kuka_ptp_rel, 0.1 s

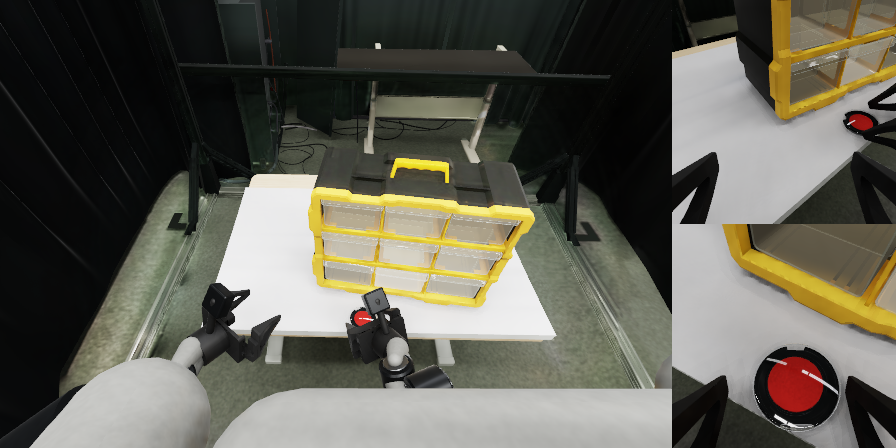R joints 36 14 -22 -113 -15 19 -6, 422 -6 28, 76 36 -54, 43 -90 0, 74. L joints 41 70 1 -121 35 -21 -17, 394 203 134, 75 -61 -26, -63 -77 0, 84. Torso joints 627. Camera 64 58 704, 70 0 -72, 0 -100 0

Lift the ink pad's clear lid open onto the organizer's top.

R: PTP_REL {A1 -0.15, A2 -0.13, A3 0.06, A4 0.33, A5 -0.02, A6 -0.09, A7 -0.02}
R: GRIP(73.7)
L: GRIP(85.1)
